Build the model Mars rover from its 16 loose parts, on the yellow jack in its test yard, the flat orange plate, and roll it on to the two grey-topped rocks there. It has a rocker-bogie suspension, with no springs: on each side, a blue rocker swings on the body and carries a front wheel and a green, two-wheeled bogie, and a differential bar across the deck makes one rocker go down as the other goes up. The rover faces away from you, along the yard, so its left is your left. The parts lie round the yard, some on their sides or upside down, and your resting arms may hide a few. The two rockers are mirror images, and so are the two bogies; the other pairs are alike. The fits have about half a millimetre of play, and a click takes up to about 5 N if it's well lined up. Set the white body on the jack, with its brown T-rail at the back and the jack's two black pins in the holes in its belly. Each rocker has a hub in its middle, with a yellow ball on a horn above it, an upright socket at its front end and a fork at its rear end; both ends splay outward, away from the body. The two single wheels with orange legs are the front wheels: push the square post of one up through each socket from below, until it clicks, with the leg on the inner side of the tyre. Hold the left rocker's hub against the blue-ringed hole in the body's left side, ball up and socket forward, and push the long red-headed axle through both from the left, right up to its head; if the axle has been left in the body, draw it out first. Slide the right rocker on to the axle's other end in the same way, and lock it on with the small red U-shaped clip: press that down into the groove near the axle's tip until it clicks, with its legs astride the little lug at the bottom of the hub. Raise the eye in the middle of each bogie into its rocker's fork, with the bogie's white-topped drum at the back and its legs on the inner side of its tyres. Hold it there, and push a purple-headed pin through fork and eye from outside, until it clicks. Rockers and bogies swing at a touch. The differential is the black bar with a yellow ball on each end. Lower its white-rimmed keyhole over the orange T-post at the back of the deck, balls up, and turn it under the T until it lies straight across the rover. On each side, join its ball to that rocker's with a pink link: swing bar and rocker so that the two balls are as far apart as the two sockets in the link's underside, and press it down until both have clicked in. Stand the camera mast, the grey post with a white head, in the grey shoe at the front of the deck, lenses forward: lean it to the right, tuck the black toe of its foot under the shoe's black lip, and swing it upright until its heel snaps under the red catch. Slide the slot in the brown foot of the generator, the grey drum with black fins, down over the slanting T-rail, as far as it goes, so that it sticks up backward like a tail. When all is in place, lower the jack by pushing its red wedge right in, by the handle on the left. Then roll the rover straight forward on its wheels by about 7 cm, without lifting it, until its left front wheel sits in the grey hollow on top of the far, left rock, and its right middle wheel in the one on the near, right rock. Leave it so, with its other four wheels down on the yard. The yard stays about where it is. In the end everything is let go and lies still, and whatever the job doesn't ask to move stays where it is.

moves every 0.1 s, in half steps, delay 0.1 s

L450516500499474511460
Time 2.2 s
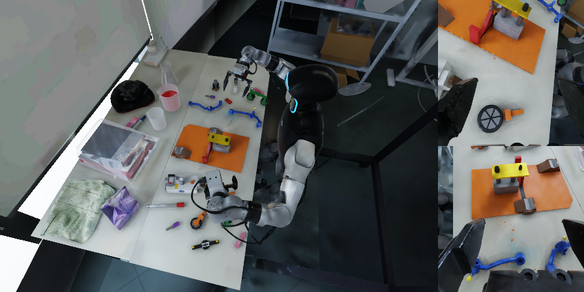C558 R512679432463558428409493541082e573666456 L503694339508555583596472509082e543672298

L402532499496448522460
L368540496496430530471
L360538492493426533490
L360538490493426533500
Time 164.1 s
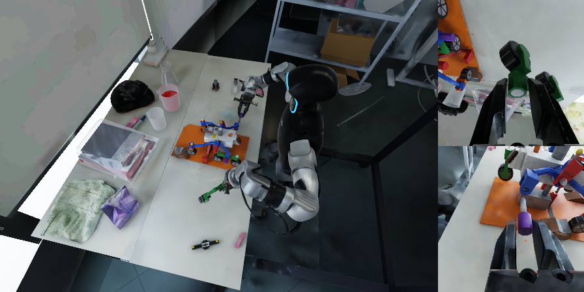C558 R522702420471526408406475523014e572667455 L503682328464591522477515404018e551642295

L522510542518512489490e485534492
L533528543513514480490e478534496
L538534539508516477490e479524500
L533516549510520485490e478520502
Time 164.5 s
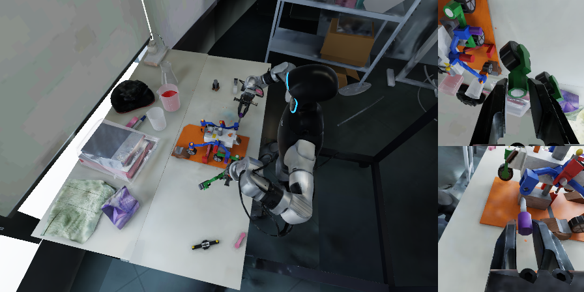C558 R522702420471526408406475523014e572667455 L505680336466587536469525408018e549646294

L529504552507524490490e473514506
L532504553506526490490e469510509
L535504550503528489490e468508511
L538504547499528490490e466504514
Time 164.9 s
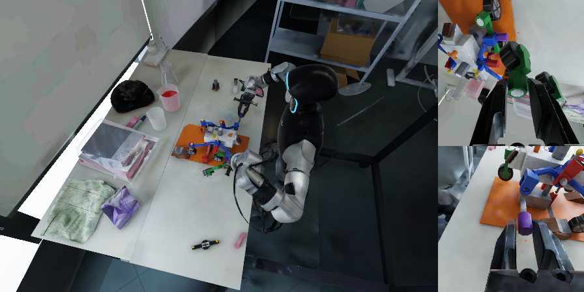C558 R522702420471526408406475523014e572667455 L508679346473585545455530416018e543649296

L540502545497530490490e465498516
L541502540493530491490e468492518
L541502536490530493490e467488522
L542504532488530493490e469484521
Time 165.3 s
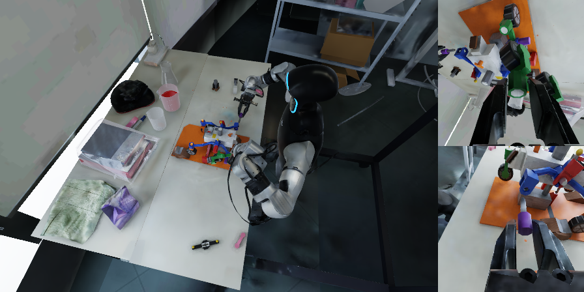C558 R522702420471526408406475523014e572667455 L513677354481586547440528425018e537648299

L541506526486528494490e471480523
L538506518482526495490e476478524
L537506512480524495490e477476523
L536508509478522496490e480474524
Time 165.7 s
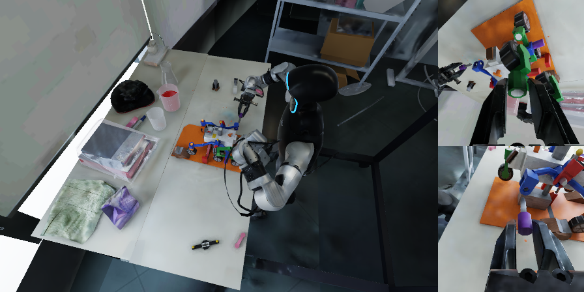C558 R522702420471526408406475523014e572667455 L518675359487589543428521434018e532644303

L532508503479520498490e484472523
L529508500479518498490e488474522
L524508497479516500490e491474519
L522506496479514500490e493474519
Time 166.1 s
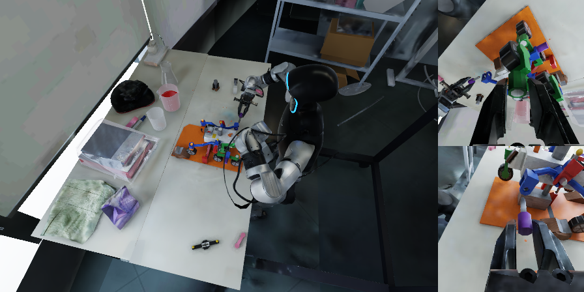C558 R522702420471526408406475523014e572667455 L522675361489593534419511442018e530639307

L519506493479510500490e495476518
L518506491481508499490e496480516
L516508491485508498490e497484511
L512506492487506498490e498486509
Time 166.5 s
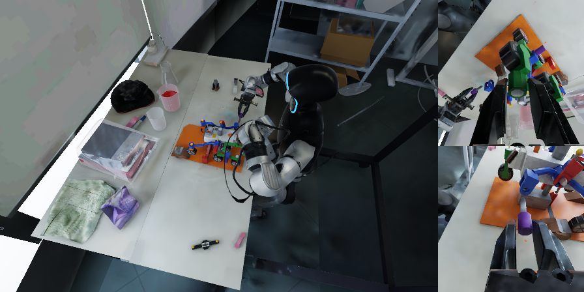C558 R522702420471526408406475523014e572667455 L524674360487596525416502446018e529635310

L510506493489504497490e498490509
L509506493491502496490e497494505
L507506496495502495490e499498502
L505504496
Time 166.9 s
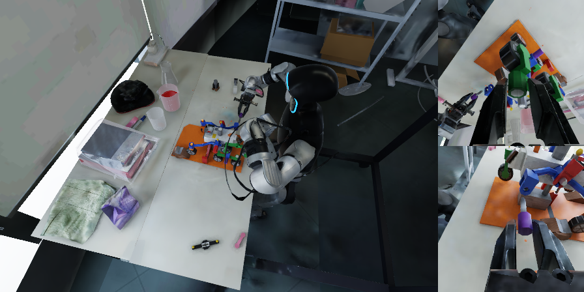C558 R522702420471526408406475523014e572667455 L524674359486597521415499448018e529633311

L505504496
L504504499
L504502499
hold
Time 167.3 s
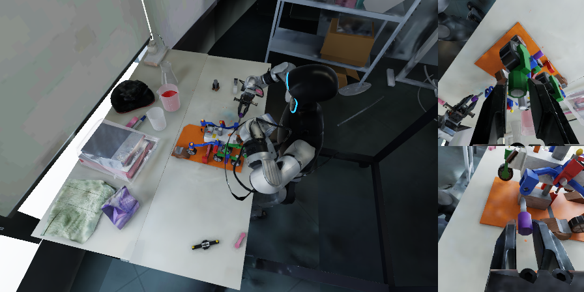C558 R522702420471526408406475523014e572667455 L525675359488597520414499448018e529633311

hold
hold
hold
L490470544521486502490
L477438588542474503490
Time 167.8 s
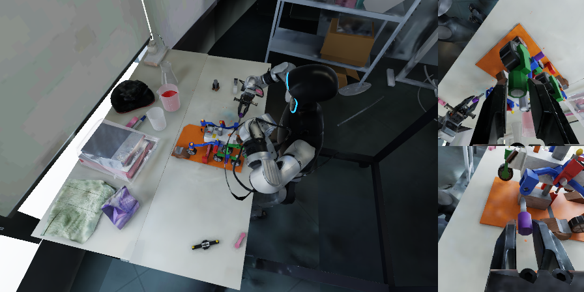C558 R522702420471526408406475523014e572667455 L525674360488597520415501448018e529632312

L457434618553474510490
L440446625551482519490
L438494626533496522490
L441530623518506520490
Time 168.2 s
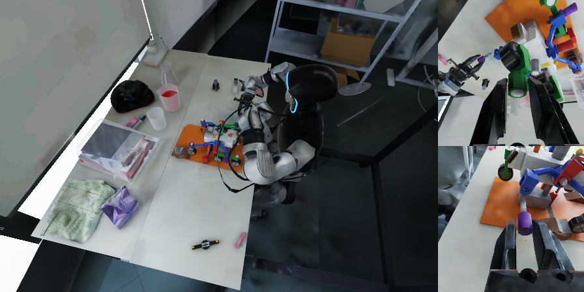C558 R522702420471526408406475523014e572667455 L520667379482589543420512441018e524632319

L463532631515506515490
L477512638518498512490
R514496527523512514490 L496502640519496517490
R527494552546526529490 L505500640521496523490
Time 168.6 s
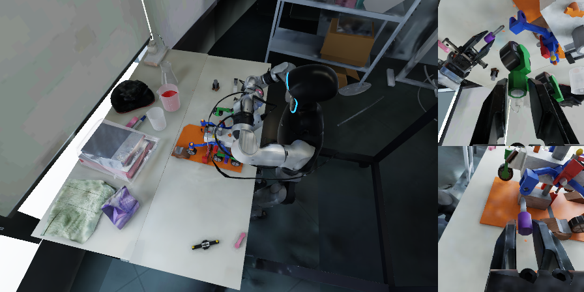C558 R522702420469527409407474524014e572665455 L517673403480584550416512447018e517636338

R523492560557524546490 L525524618514502527490
R501488548554518559490 L538548595506506527490
R483490536549510569490 L540576530490506515490
R476492532547504572490 L531592479478504502490
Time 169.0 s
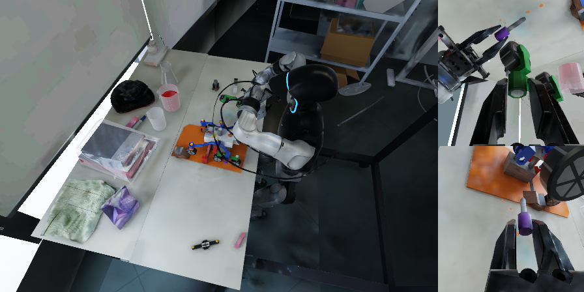C558 R525702431445543429422443526014e578654456 L525682423474580554412503452018e518640357

R474484518541496578490 L525596428468498488490
R477478513539492578490 L532596408462500482490
R486474494533480580490 L533586389457494475490
R491476482527474582490 L535580382454494471490
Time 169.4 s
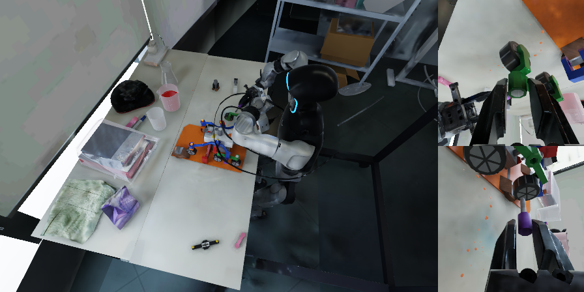C558 R521699434428529437457410507014e580654456 L530700411480591535413500451018e517647358

R496490466521464579490 L526546422472496481490
R501504454517458574490 L515516465490500493490
R507524444515450568490 L505500495
R512544438514444563490 Le500490500
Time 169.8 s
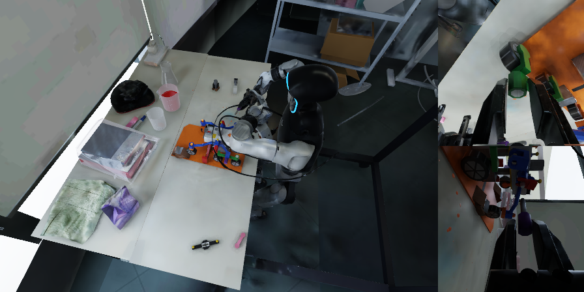C558 R520697426436500423505400496014e579665455 L533707399488597520414500448018e515650354

R513540459510462537490 Le500490500
R515530487509482510490
R511512503506496498490 L504498499
R505504503
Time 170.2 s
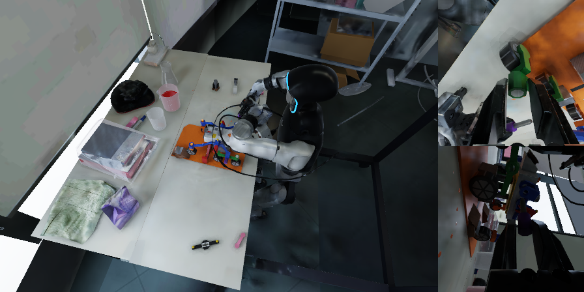C558 R522702420453492412527404495014e574675453 L533707398488597520414500448018e515649354

hold
hold
hold
hold
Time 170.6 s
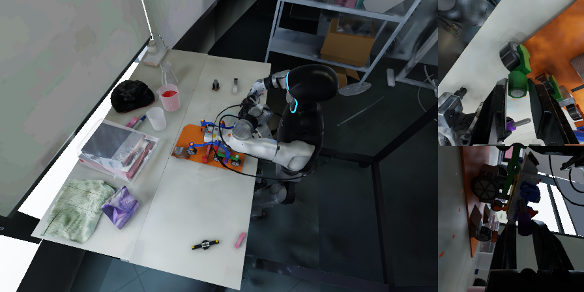C558 R522702420454493412526404494014e574675453 L533707398488597520414500448018e515649353

hold
R498496494 L489498505
R495492489 L479498508
R495492489 L479500508
R493488490497500503490 L481500505
R493490491 L483500505501502502490
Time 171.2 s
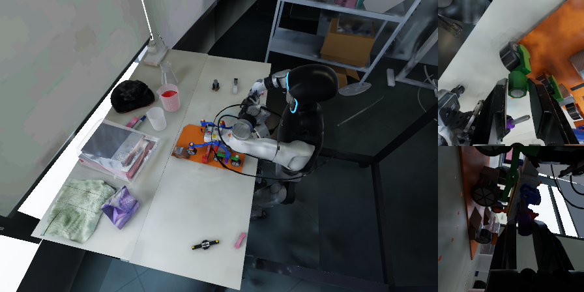C558 R522702418454494411526404494014e574674453 L531707399489597520414501448018e515649353

R493490491 L481500505
R491488492 L481502505501504502490
R494490493 L485496506
R495492497 L487492506
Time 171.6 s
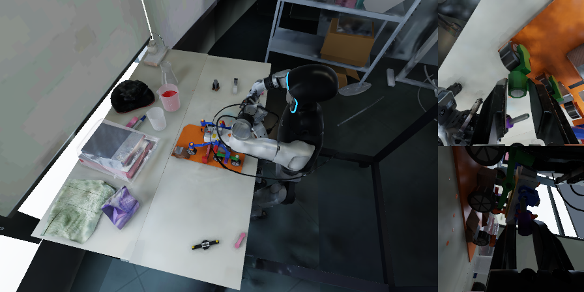C558 R522701417455493411526404494014e574674453 L529707399489597520414501449018e515648353

R496494499 L490492503
R496494501 L492494502
R496494499 L495496504
R496494499 L495496504
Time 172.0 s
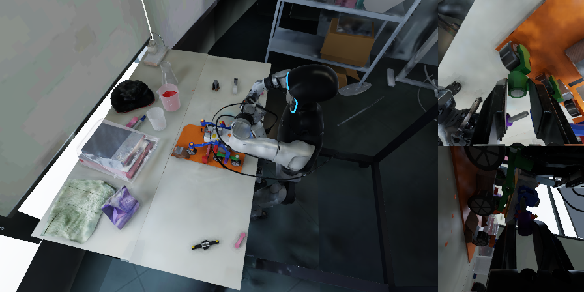C558 R521701417455493411526404494014e574674453 L528707400489597520413501450018e515648353

R496496499 L497496503
L497496503
L497496503
L499498502
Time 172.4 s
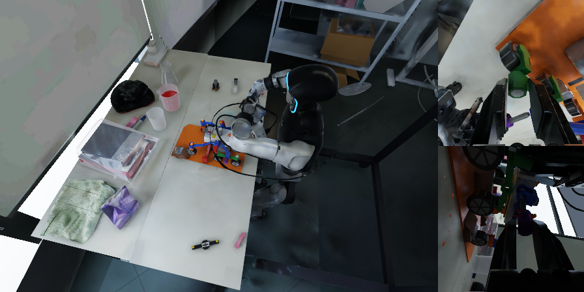C558 R521701417454493411527404494014e574674453 L528706400489597520413501450018e515648353

hold
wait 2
L496496501502498501490
L494494502505498503490
L494490500
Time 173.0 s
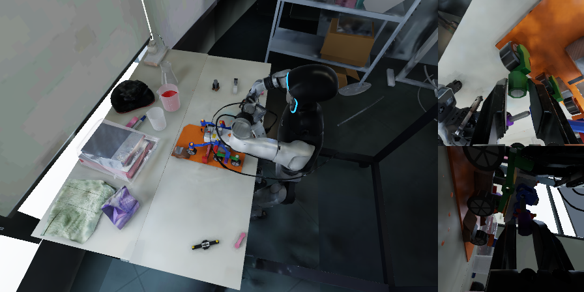C558 R521701417454493411527404494014e574674453 L527706400489597521414501449018e515647353

L498490499
L498490501
L500490500
L499490498
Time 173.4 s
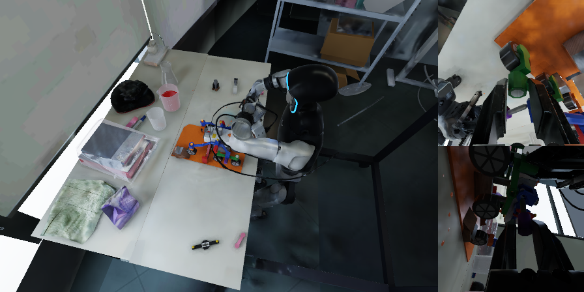C558 R521701417454492411527404494014e574674453 L527704401487597523414501449018e515646352

L501490498
L501490498
L499488498
L499486498
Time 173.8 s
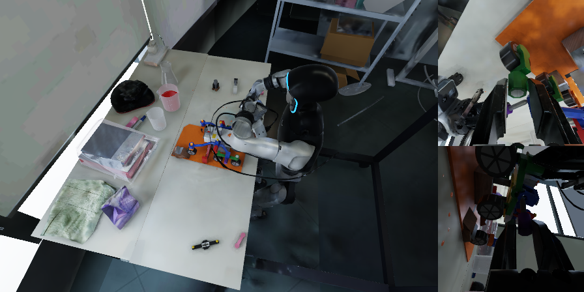C558 R521701417454492411527404494014e574674453 L527702401487597523414500450018e515645352

L499486498
L499492498
hold
hold
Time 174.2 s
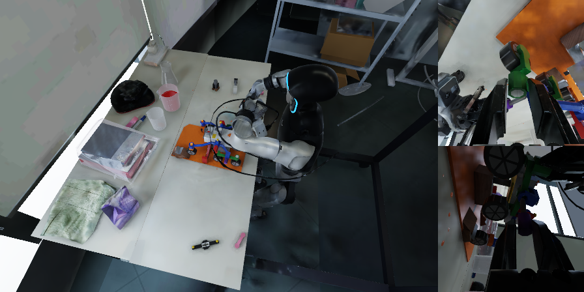C558 R521701417454492411527404494014e574674453 L527701401487597523413500450018e516644352

hold
R499498496
R498494492
R499494488
R499496488
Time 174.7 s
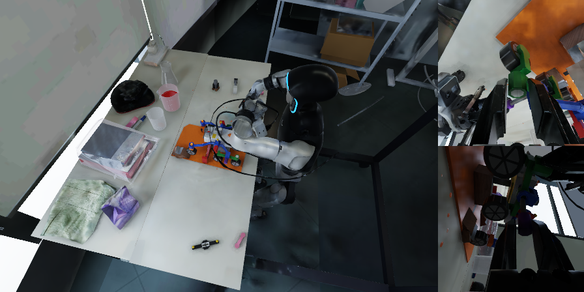C558 R520700416454492411527404494014e574674453 L527701400487597523414501450018e516644352

R499498490
R499498490
R499498488
R499498488
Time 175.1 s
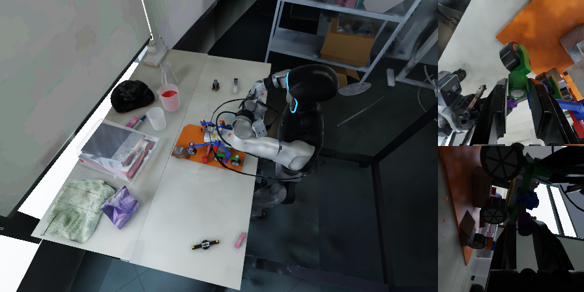C558 R520700414454493411526404494014e575674453 L527701400487597522414500450018e516644352

R500498492
R501498496
hold
hold
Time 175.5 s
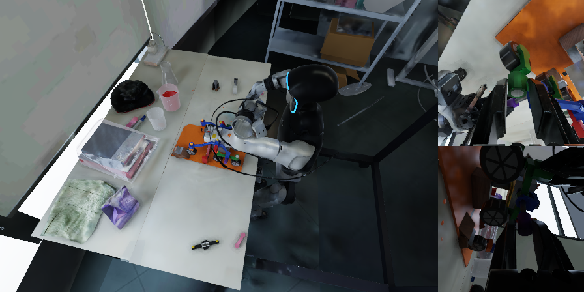C558 R520700413454493411526404494014e575675453 L527701400487597522414500450018e516644352

R500498492
R499498488
R498498484
R498498484
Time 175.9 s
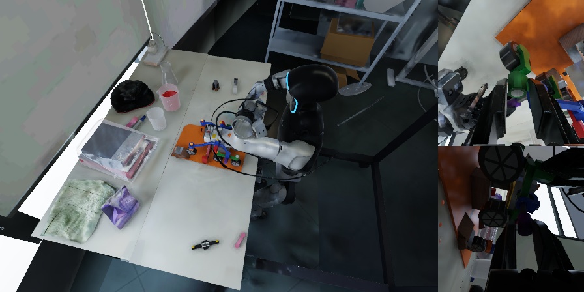C558 R519700412454493411527404494014e575675453 L527701400487597522414500450018e516644352

R498500484
R498500484
R498500484
R498500484
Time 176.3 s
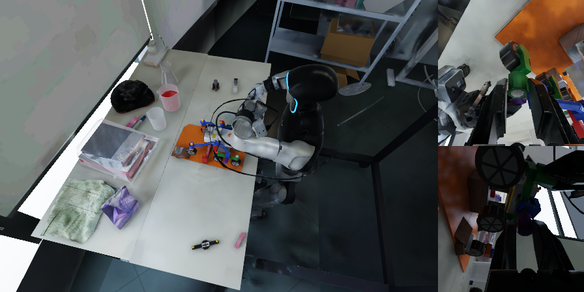C558 R519700410454493411527404494014e575676453 L527700400487597522414500449018e516644352

R498500486
R499500488
R497500488
R497500488
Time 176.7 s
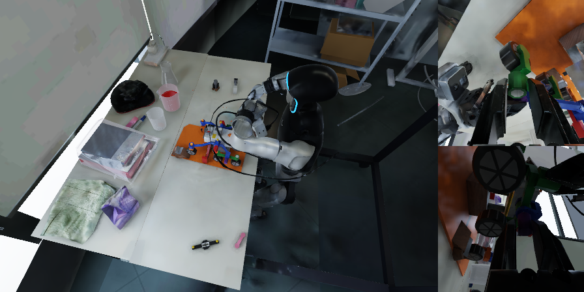C558 R518700408454493411527404494014e575676452 L527700400487597522414500449018e516644352

R500498492
R500498492
R498498494
R500500500
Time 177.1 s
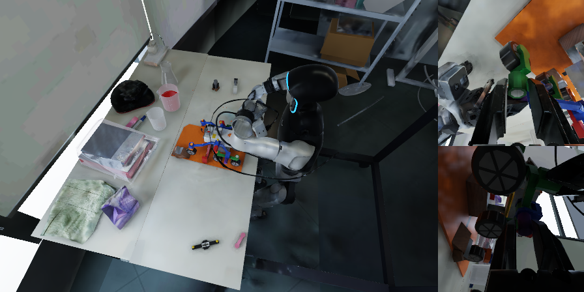C558 R518700407454493412526404494014e575676452 L527701400487597522414500450018e516644352

hold
hold
hold
hold
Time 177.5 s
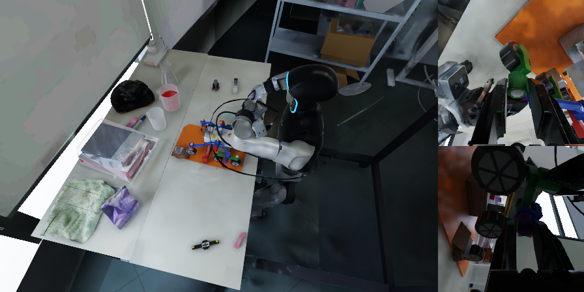C558 R518700407454493412526404494014e575676452 L527701400487597522414500449018e516644352

L499500498498500501514
L499498498500498500513
L497472503500498500510
L496446507
R500498500500502500514 L497424518508490485500
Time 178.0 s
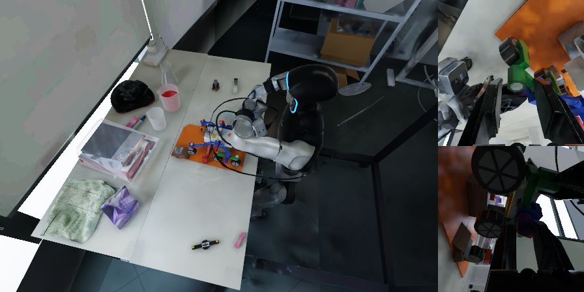C558 R518700407454493411526404494014e575677452 L526698401486596523414500449029e516642351

R502498501500502500513 L497416526518480468500
R503498526500500500510 L498410538530466452500
R505498553 L502408545540460443500
R506476565 L501406548545456437500
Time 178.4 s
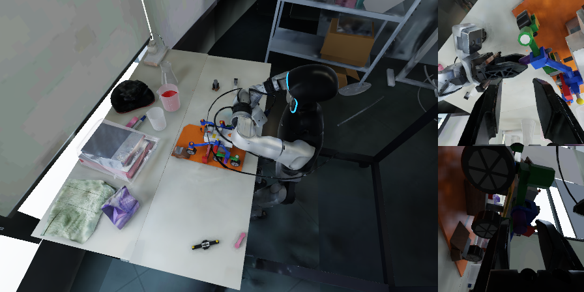C558 R518699409454491412528404495025e575675453 L525684406499594533424521438029e517638349

R510456557 L497406549546456437500
R509412539 L485406542546454437500
R505380524 L473406537547452439500
R506362513 L458408527545450439500
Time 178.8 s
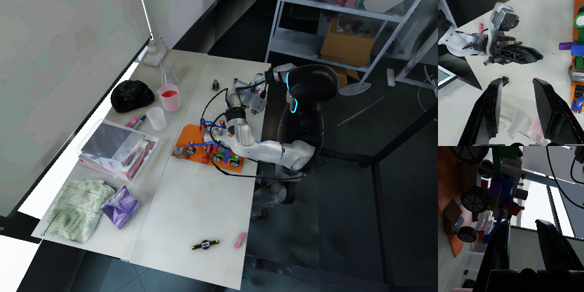C558 R519690419454494411527404492025e575665455 L523668414518578559458561432029e516639343

R505360511495502497500 L448410521545450439500
R505360519 L430412510544446442500
R505358526 L418414503544446444500
R507422540495500504500 L406424489542444444500
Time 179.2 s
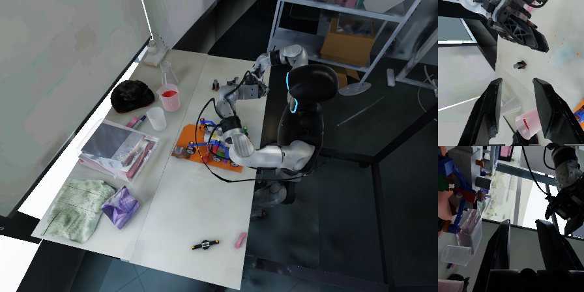C558 R521666422454496411525404491025e577645455 L513654417517553583505584446029e515642336

R509486554 L398432479542442444500
R508566550 L393444462541440447500
R504606536 L390456450540440449500
R501584518508502498500 L387478432536440450500
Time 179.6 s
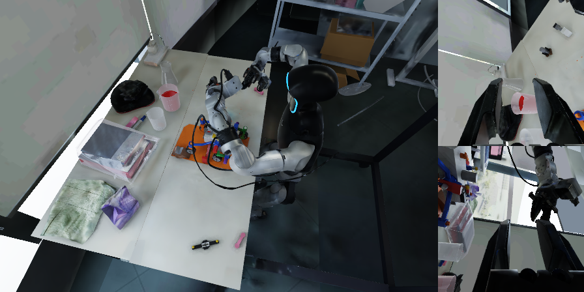C558 R523665428455489411529404498025e577646455 L494644413495528596549584477029e515645329

R501546512511502495500 L386490420534438451500
R502516508507502494500 L388502405532438451500
R500508508503504495500 L392510400531438454500
R500506506 L404522390529440454500
